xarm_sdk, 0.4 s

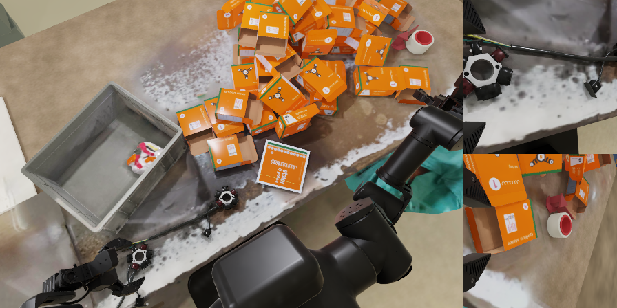R 226 -850 115, 48 -60 -64, -78 -62 0, 64. L 260 287 19, -4 -50 -87, -100 7 0, 108. Camera 133 19 981, 28 -17 -94, -51 -86 0
right.set_servo_cartesian([226.2, -850.2, 114.8, -179.7, -50.1, -51.6])
right.set_gripper_position(506)
left.set_servo_cartesian([259.9, 286.8, 18.7, 179.9, -29.9, -94.1])
left.set_gripper_position(850)

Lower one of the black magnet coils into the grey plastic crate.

right.set_servo_cartesian([220.3, -891.7, 87.9, -180.3, -45.3, -46.7])
right.set_gripper_position(217)
left.set_servo_cartesian([266.5, 280.8, 6.6, 179.7, -30.3, -94.5])
left.set_gripper_position(533)
